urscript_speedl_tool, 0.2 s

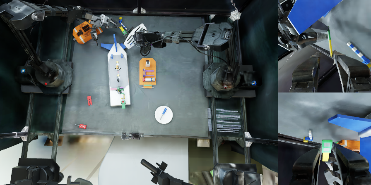R -72 906 508, -48 74 47, -67 4 -74, 19. L -114 873 541, 86 50 -8, -42 80 42, 23. Camera 963, 0 98 18, 100 0 0

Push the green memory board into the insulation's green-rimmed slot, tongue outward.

speedl(in_tool([0.003, -0.002, -0.001, 0.00, 0.00, 0.00]), a=5) # right
rq_move(207) # right
speedl(in_tool([-0.002, -0.003, 0.001, 0.00, 0.00, 0.00]), a=5) # left
rq_move(163) # left
